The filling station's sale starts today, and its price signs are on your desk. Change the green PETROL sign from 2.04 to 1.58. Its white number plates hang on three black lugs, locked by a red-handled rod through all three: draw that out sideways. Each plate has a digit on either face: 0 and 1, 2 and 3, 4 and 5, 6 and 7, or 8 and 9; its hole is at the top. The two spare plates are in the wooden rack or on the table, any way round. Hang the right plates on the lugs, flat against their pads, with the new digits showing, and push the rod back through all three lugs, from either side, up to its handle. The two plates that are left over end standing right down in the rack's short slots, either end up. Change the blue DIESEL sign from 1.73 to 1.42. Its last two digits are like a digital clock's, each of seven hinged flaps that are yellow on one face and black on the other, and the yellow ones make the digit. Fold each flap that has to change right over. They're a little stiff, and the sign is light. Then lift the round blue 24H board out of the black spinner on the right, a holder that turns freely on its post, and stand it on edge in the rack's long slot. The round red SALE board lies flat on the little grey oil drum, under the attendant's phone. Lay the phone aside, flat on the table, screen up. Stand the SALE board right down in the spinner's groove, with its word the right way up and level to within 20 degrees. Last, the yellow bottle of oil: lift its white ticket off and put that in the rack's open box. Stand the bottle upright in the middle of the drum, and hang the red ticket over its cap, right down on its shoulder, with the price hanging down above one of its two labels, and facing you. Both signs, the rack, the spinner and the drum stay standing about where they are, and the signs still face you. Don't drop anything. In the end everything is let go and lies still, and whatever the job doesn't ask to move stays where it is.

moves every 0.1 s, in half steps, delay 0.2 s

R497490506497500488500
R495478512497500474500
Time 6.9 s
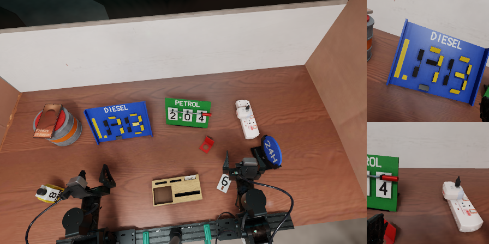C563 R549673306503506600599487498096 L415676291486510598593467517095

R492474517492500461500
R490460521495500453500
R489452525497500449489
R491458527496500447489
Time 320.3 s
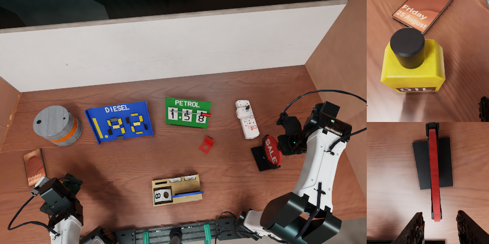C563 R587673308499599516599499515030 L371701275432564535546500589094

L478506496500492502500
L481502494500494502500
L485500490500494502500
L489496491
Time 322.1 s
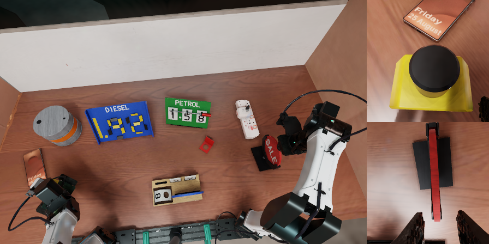C563 R587673308499599516599499515030 L364705274429563531540501591094

L490508515500506498500
L490502519502506500500
L486500521504504500500
L486502519
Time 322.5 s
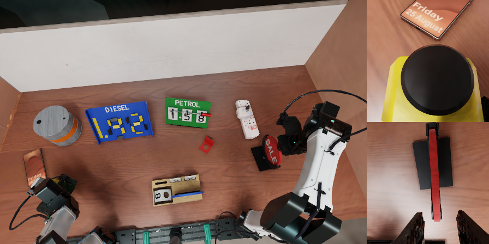C563 R587673308499599516599499515030 L362708275430565531541502591094

L486500519504504500500
L488492521506504501500
L490490519506504501500
L492486519506504501500
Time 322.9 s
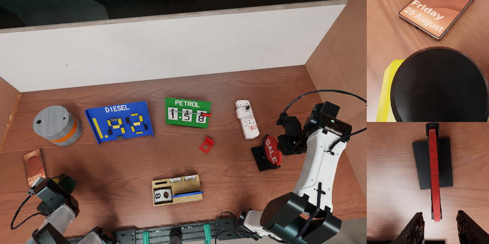C563 R587673308499599516599499515030 L361710275430565530541502591094

L492486519506504503500
L492486517506504503500
L492486517504504500500
L494488515
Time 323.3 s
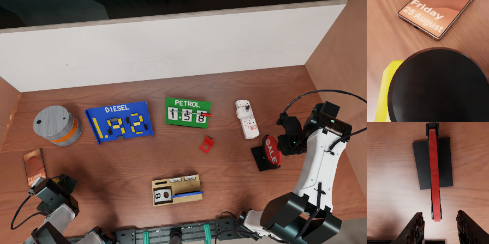C563 R587673308499599516599499515030 L361710275431565531542501591094

L495490512
L500498504
hold
hold
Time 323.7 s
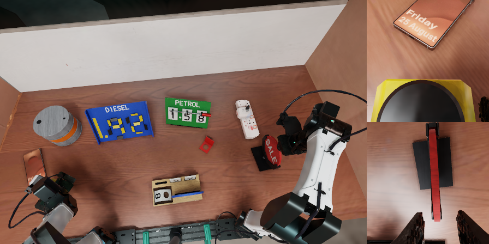C563 R587673308499599516599499515030 L360709278431564533543500590094

hold
L498500500500500502460
L500500500500500502460
L500500500500500500480
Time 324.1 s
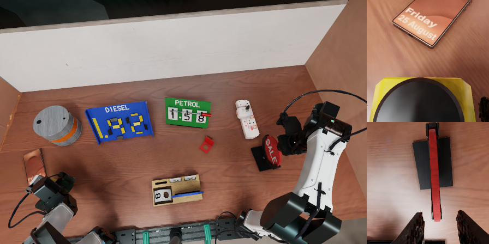C563 R587673308499599516599499515030 L360709278431564533543500590083

L500500500500500500492
L500500500500500500492
L500500500500500500492
hold
